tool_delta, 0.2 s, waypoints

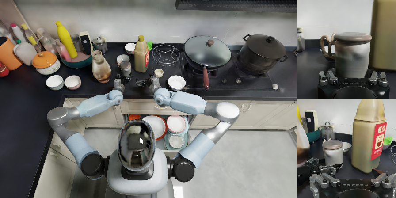R -22 879 785, -42 34 84, 89 0 45, 98. L -147 955 893, 15 19 97, 99 0 -15, 71. Camera 980, 2 83 55, 100 -3 0

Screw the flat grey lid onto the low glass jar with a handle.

R500500500500500500499 L500500500501500500530
